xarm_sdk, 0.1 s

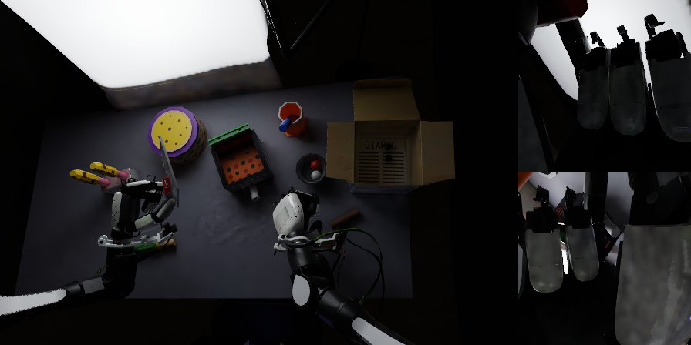R 382 -216 59, 1 0 -100, -87 -49 -1, 29, tips 40 99 68, 43 45 73, 22 73 5, 37 71 -9, 48 71 -25. L 421 95 215, 25 -78 57, 94 35 7, 17, tips 44 -92 69, 44 -48 71, 22 -72 11, 34 -72 -3, 47 -70 -18. Camera 312 -245 867, 22 19 -96, 0 -98 -20
right.set_servo_cartesian([382.5, -216.2, 59.0, -179.3, -0.4, -60.4])
right.set_gripper_position(266)
right.move_thumb(39.8, 98.8, 67.9)
right.move_index(42.9, 44.6, 72.7)
right.move_middle(22.1, 73.5, 4.7)
right.move_ring(36.7, 71.3, -9.0)
right.move_little(48.2, 70.6, -25.4)
left.set_servo_cartesian([420.8, 95.1, 214.9, 6.9, 55.0, -64.1])
left.set_gripper_position(153)
left.move_thumb(44.3, -91.6, 68.6)
left.move_index(44.2, -47.6, 71.2)
left.move_middle(22.0, -72.3, 10.9)
left.move_ring(34.4, -71.7, -3.3)
left.move_little(47.1, -70.2, -18.1)

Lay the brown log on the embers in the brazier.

right.set_servo_cartesian([380.8, -222.3, 52.4, -179.6, -0.1, -62.3])
right.set_gripper_position(250)
right.move_thumb(39.8, 98.0, 67.7)
right.move_index(42.9, 44.9, 72.6)
right.move_ring(36.7, 71.3, -9.1)
left.set_servo_cartesian([420.9, 94.9, 214.9, 6.8, 54.9, -64.3])
left.set_gripper_position(0)
left.move_thumb(44.4, -91.8, 68.5)
left.move_index(44.2, -47.8, 71.2)
left.move_little(47.0, -70.2, -18.1)
